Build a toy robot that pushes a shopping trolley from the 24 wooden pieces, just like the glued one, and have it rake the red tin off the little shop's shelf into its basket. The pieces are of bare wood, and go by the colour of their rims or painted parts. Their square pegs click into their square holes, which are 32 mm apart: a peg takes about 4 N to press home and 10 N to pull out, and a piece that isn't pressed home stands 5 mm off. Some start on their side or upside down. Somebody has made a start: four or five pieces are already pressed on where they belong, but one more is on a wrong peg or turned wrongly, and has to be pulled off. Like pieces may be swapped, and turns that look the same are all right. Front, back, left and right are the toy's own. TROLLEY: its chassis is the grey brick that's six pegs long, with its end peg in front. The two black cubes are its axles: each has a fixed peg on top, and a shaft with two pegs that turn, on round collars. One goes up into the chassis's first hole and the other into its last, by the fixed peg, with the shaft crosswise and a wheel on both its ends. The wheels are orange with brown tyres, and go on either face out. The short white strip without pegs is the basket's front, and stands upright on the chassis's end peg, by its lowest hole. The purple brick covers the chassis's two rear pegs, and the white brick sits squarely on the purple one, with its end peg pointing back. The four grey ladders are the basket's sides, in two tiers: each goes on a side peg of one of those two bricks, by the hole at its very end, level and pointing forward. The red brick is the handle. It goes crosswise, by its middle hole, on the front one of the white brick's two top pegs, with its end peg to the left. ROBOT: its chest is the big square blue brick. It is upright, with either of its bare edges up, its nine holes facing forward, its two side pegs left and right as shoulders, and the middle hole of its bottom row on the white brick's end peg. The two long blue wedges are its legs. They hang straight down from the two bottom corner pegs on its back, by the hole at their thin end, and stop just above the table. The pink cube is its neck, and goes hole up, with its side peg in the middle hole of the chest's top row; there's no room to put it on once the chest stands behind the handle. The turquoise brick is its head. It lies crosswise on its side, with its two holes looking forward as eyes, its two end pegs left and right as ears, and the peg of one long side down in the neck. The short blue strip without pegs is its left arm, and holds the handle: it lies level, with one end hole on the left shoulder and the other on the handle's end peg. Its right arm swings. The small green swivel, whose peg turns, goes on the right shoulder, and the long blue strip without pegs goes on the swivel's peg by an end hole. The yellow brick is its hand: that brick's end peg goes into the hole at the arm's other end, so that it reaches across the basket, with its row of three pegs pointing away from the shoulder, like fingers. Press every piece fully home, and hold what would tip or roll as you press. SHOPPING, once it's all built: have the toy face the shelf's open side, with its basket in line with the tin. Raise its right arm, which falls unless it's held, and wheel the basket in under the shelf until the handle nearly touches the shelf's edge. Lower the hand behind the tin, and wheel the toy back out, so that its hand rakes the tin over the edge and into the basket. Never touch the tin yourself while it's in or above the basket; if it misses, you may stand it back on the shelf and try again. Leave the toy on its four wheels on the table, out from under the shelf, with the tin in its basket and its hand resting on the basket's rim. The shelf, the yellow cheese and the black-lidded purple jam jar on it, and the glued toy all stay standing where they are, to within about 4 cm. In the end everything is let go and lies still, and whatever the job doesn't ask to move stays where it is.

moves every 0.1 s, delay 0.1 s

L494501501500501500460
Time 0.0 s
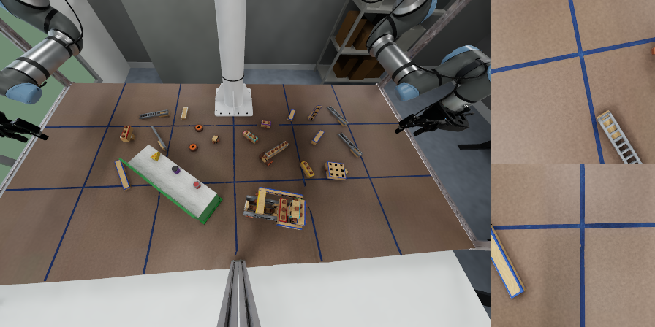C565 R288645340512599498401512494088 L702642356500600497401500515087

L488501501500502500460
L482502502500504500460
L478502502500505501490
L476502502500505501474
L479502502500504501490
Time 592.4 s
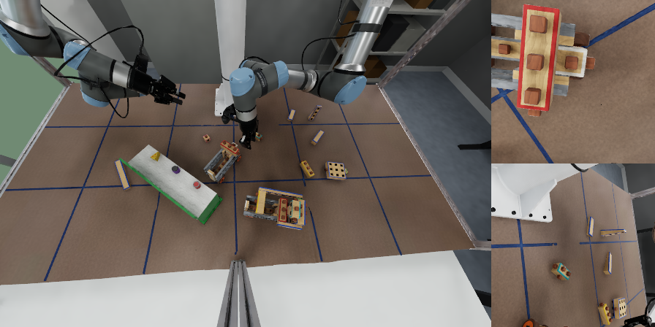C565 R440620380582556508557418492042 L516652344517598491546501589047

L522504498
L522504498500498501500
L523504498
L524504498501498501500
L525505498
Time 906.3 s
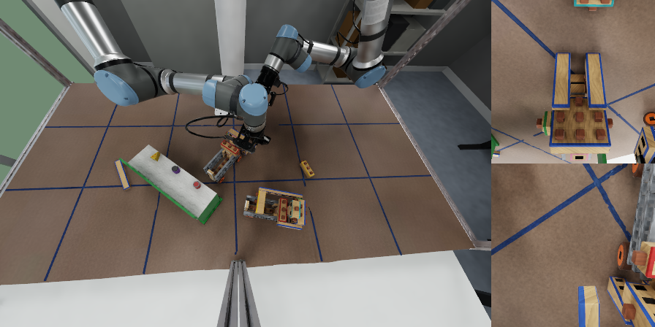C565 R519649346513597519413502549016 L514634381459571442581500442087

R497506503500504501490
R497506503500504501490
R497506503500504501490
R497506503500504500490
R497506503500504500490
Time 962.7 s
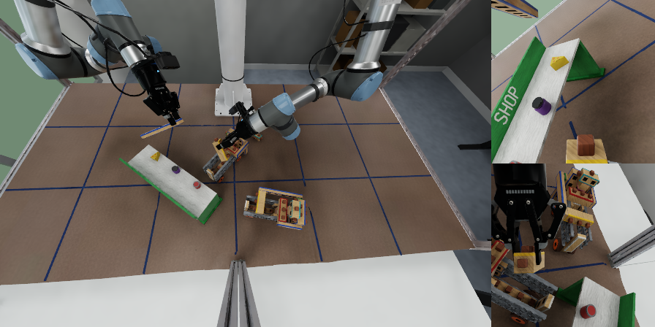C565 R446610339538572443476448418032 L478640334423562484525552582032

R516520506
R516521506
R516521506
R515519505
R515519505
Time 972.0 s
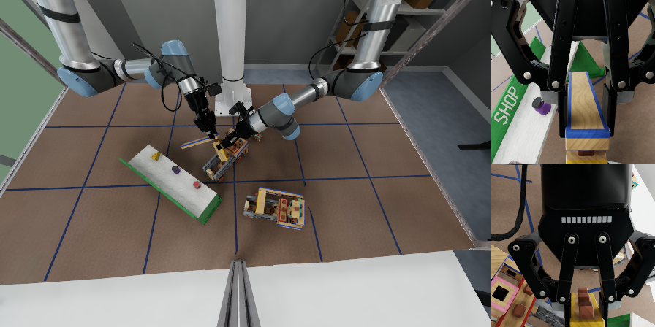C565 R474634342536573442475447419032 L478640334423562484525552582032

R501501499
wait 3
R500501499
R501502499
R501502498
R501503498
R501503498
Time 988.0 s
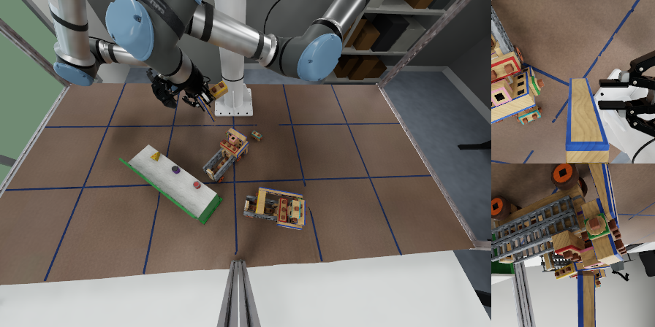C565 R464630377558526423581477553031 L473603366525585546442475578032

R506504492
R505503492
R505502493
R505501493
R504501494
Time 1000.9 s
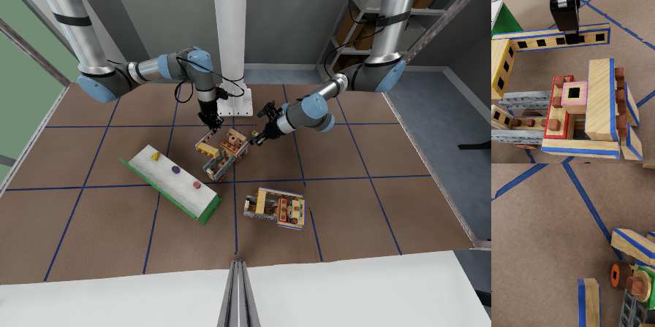C565 R468657366501598481586489451017 L514649344440580507549530582000

R499506499506504501490 L504520502496504504500
R499506499506504501490 L503518502497504504500
R499505499504503501490 L503515501497503503500
R499505499504503501490 L502514501497503503500
R499505499504503501490 L502513501498503502500
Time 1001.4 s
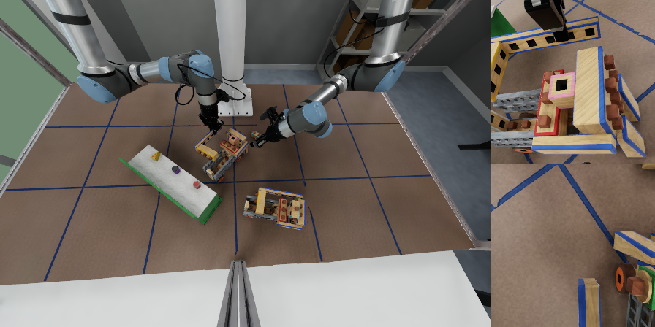C565 R468658366500599486585493447017 L514654344437578506551535578000

R499506499504503501490 L502512501498502502500
R500506499504503501490 L502512501498502502500
R500506499504503501490 L502511500498502502500
R500505499504503501490 L502510500498502502500
R499505499504502501490 L502509500
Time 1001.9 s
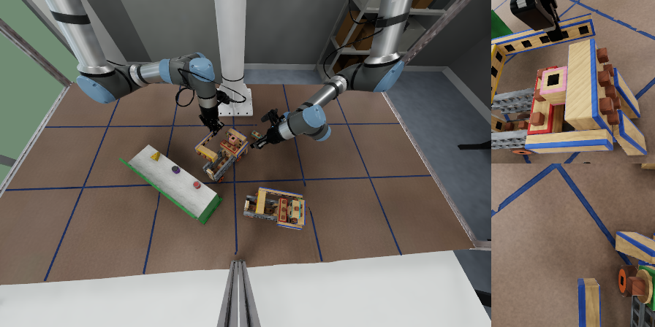C565 R468660366499599490583495445017 L515657345436576506552538576000

R499505499503502501490 L502508500
R499504499503502501490 L502508501499501501500
R499504500503502501490 L501507501
R499504500503502501490 L501507501499501501500
R499504500 L501506500
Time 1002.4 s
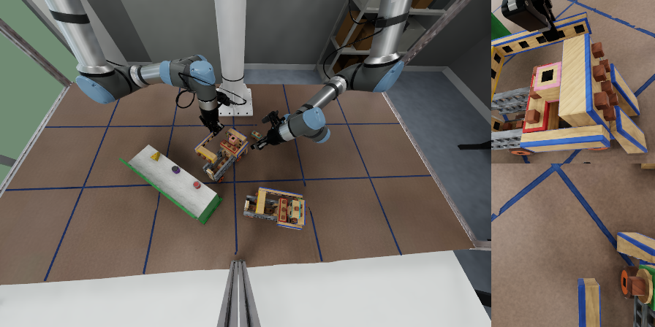C565 R468661365498600493582498443017 L515659345435576506553539575000

R500503500 L501506500
R500503499 L501506500499501501500
R500503499502501500490 L501506500
R499503499 L501506500
R499503500502502500490 L501505500499501501500
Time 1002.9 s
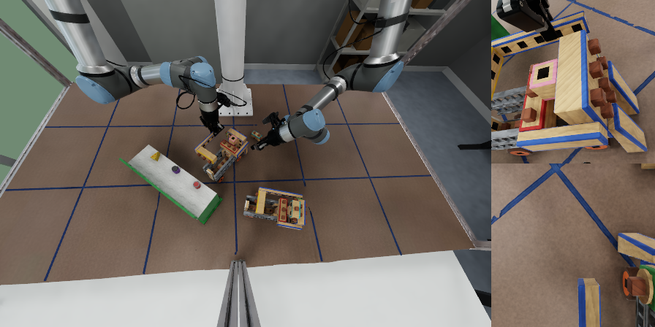C565 R468661365498600495582499442017 L516660345434575506553540574000

R500503500 L501505501
R500503500502502501490 L501505501
R500503500 L501505501499501501500
R500502499 L501505500
L501504500
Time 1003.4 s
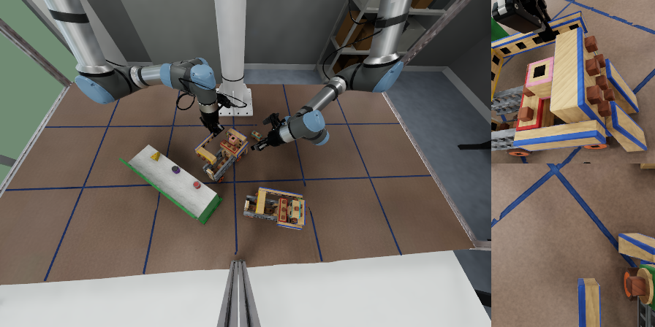C565 R468662365497600497581500441017 L516661345434575506554541574000

L500503500
L500502500
hold
hold
hold
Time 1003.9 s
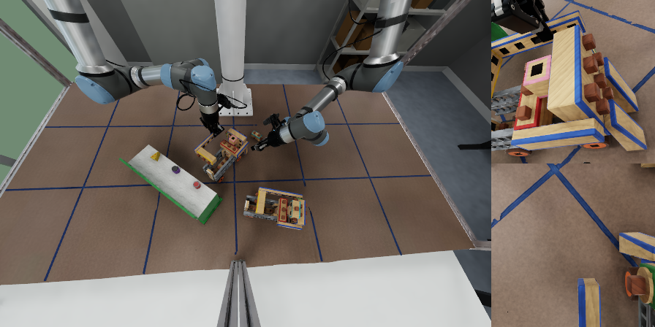C565 R468662365497600497580501440017 L516662345433574506554542573000

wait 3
R503501501 L498501501
R505502502 L496502502
R507503503 L495502503
R508504504 L494503503
R508504504 L493503503
R508503504 L494502503
R508503502 L494502503
R507502501 L495502502
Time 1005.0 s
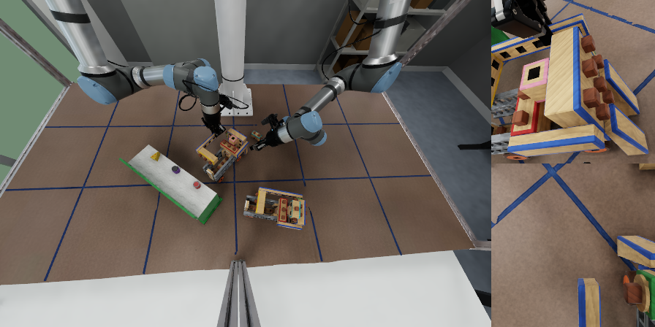C565 R470663366497600497580501440017 L514663346433574506554542573000

R507501500 L496501502
R506501499 L496501502
R505501499 L496501502
R505501499 L497501501
R505500499 L497501501
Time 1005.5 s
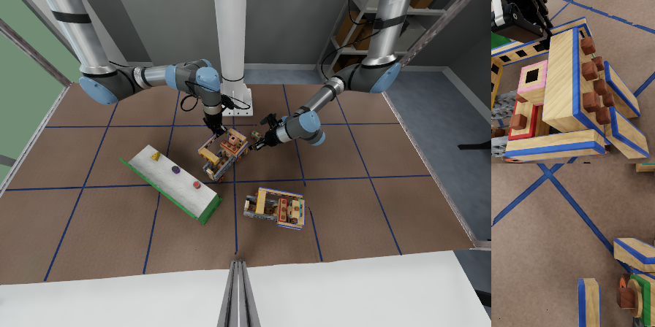C565 R471664365497600497580501440017 L513664346433574506554542573000

R505500499 L497500501
R504500498 L497501501
R504500498 L497501501
R504500498 L497501501
R504500497 L497501501
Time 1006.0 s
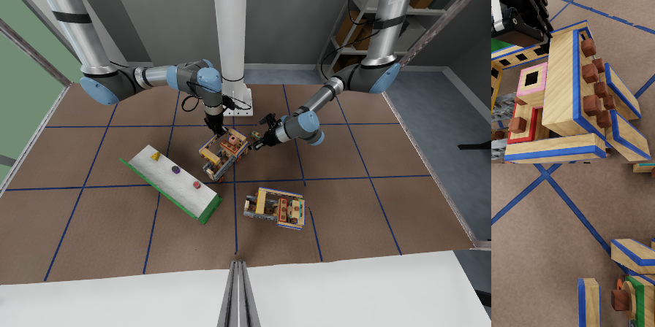C565 R472664365497600497580501440017 L512664347433574506554542573000

R504500497 L498501501
R504500497 L498501501
R503500498
R502499499
hold
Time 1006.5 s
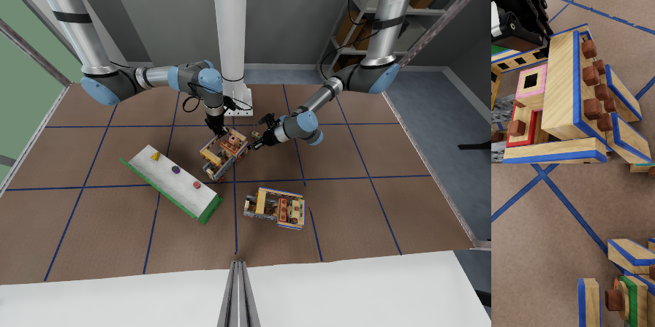C565 R473664364497600497580501440017 L511664347433574506554542573000

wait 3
R501500500
R502500499
R502500499
R502500498
R503500498
R503500498
R503500498
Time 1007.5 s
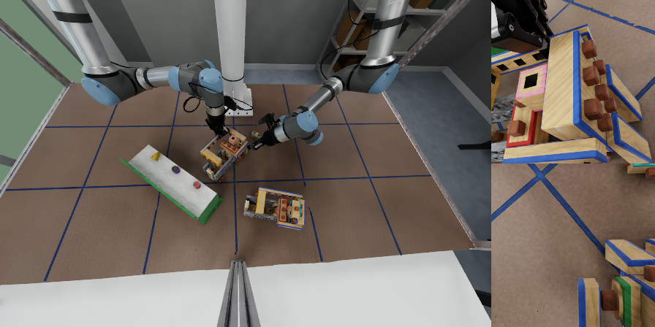C565 R474663364497600497580501440017 L512664347433574506554542573000

R503500498
R503500498
R503500498
R502500498
hold
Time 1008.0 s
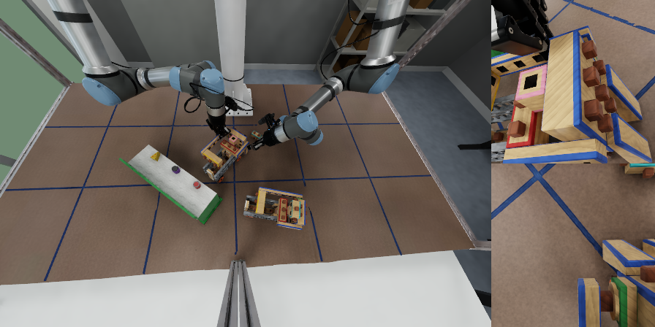C565 R475663363497600497580501440017 L512664347433574506554542573000

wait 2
R501500499
R501500499
R502500499
R502500498
R503500498
R503500498
R503500498
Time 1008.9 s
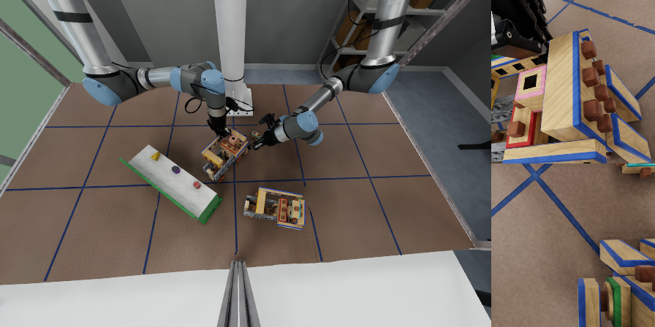C565 R476663362497600497580501441017 L512664347433574506554542573000

R503500498
R503500498
R503500498
R503500498
R503500498
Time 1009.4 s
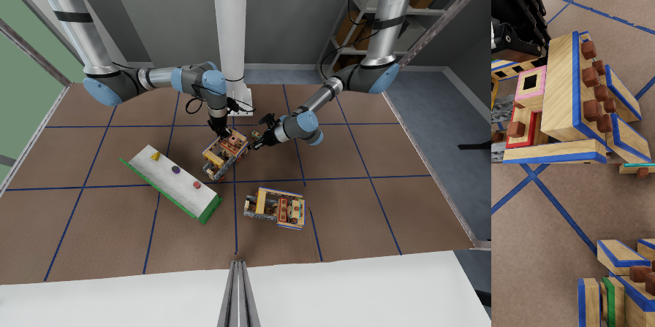C565 R477663362497600497580501441017 L512664347433574506554542573000

R502500499
hold
hold
hold
hold
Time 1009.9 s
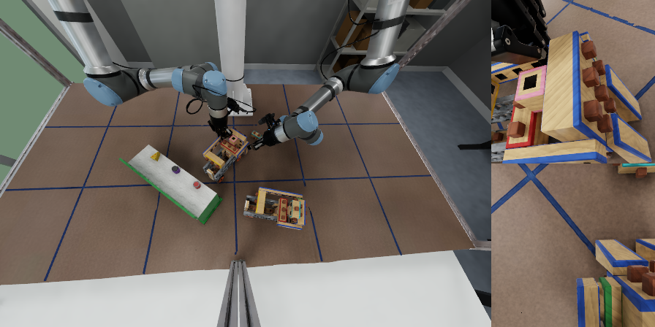C565 R477664361497600497580501440017 L512664347433574506554542573000

hold
R500500500
R499500501
R498500502
R498500502500500500514
R498500502500500500510
R498500501500500500510
R499500501500500500510
R499500501500500500510
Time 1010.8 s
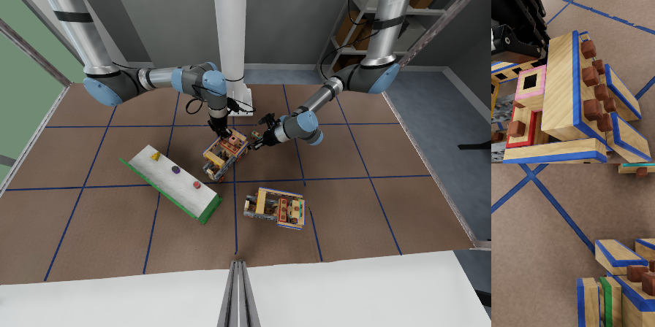C565 R476664362497600497580501440028 L512665347433574506554542573000

hold
hold
hold
hold
hold
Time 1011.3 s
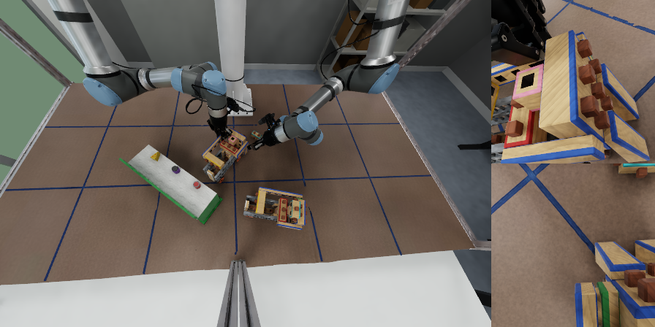C565 R477663362497600497580501440027 L512664347433574506554542573000

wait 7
R500494500 L504497497
R500489500 L509494494
R500485501 L512493491
R501480500 L515492491501497499500
R501478499 L516493492502494499500
R501476499 L516493493503491498500
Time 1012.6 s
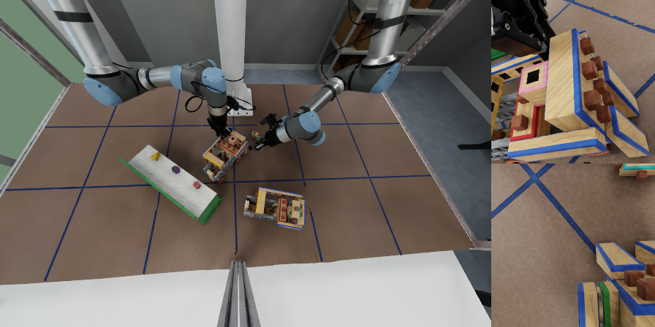C565 R477660362497600497580501441027 L514663345433574506553542574000

R501475499 L516493493504489498500
R501478499 L514495493503490498500
R500478499 L512496496503490498500
R500477499 L510498498503491498500
R500476499 L509499500503490498500
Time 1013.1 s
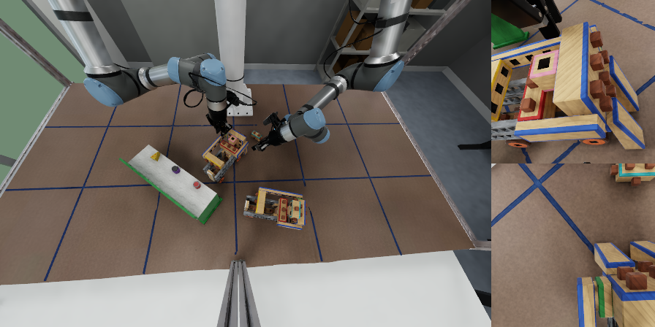C565 R477654362497600497580501441027 L518661344434576502546538580000

R500474499 L508500501503490498500
R501474499 L508501502503490498500
R501473499 L507502503503490498500
R501479499 L506502502503492498500
R500479499 L506503504503491498500
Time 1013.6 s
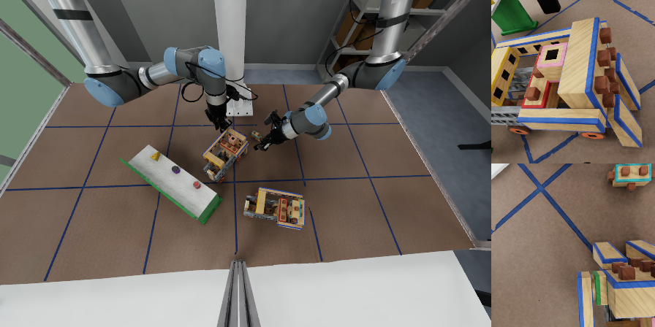C565 R477647362497600497580501441027 L520661345436577498539535586000

R500479499 L506504506504489498500
R500477499 L507504508504487497500
R500476499 L507505509505486497500
R500481499 L508506512505483497500
R500486499 L508508515506481496500
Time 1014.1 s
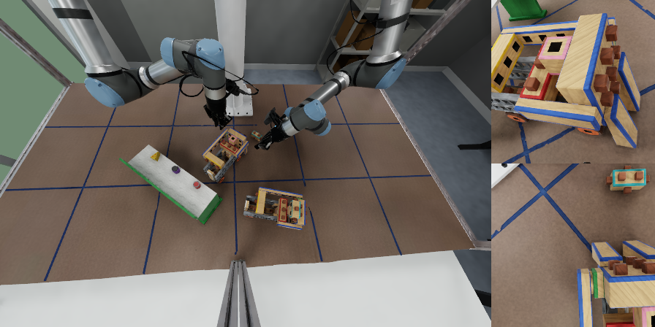C565 R477641362497600497580501441027 L521662347438579494529530591000

R500491499 L508508515506481496500
R500494499 L508509517506481496540
R500497499 L508510518506481496540
L507510519506481496540
L507511519506481496540
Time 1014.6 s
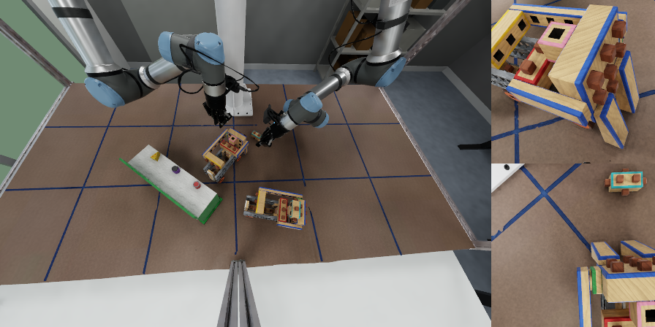C565 R477638362497600497580501440027 L523665352444581487511523597014

L507511520506480497540
L506511520506480497540
L505509517505484497538
L505509517505485497538
L505510517505485497526
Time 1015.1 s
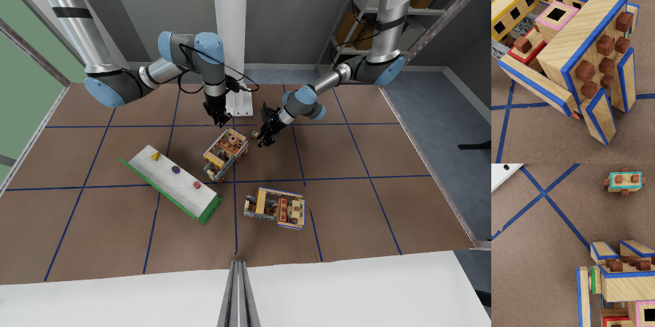C565 R477638362497600497580501441027 L525668357449584482493517598068

L505510519505484497510
L505510517505486497500
L505510518505486497500
L505510518505485497500
L504511519505485497500
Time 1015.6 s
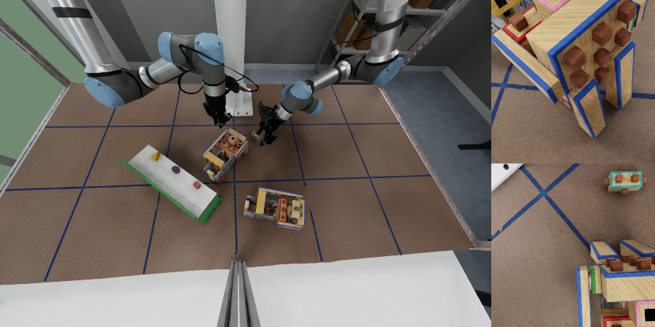C565 R477639362497600497580501440027 L526671363455587479479512597078

L504510518505485497500
L504511519505485497500
L504511519505485497500
L505511520505485497500
L505511520505485497500
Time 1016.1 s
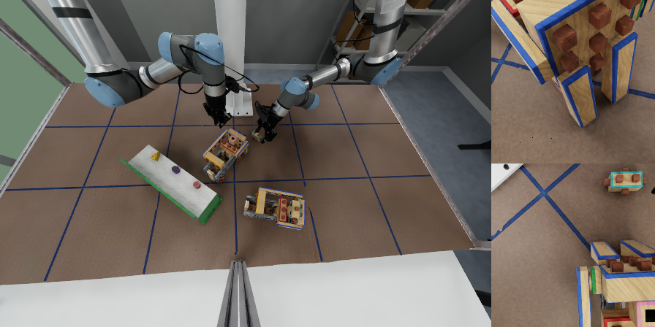C565 R477639362497600497580501440027 L527674369461589477464508593078

L505511520505485497500
L504511521504485497500
L504512521504485497500
L504512521504485497500
L504509517504489497500
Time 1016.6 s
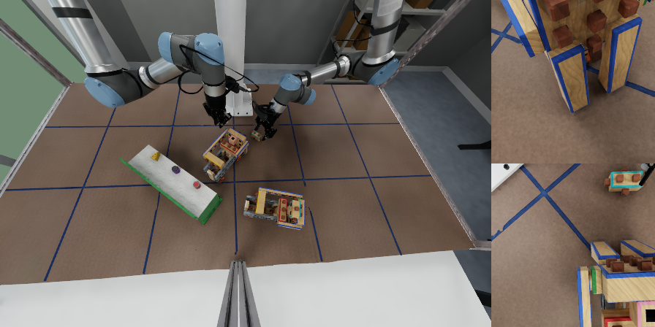C565 R477639362497600497580501440027 L528678376468591476449505586078

L504509517504489498500
L504509517504489498500
L504510519504488497500
L505511520504487497500
L504510517503489497500
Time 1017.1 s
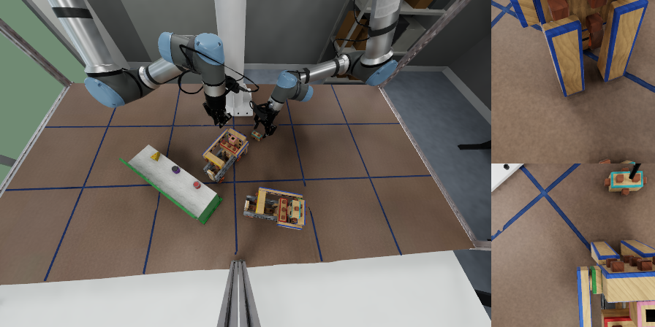C565 R477639362497600497580501440027 L529680381473593476439503580078

L505510517503489498500
L505509517503489498500
L505509517503489498500
L504509516503490498500
L504508515503491498500
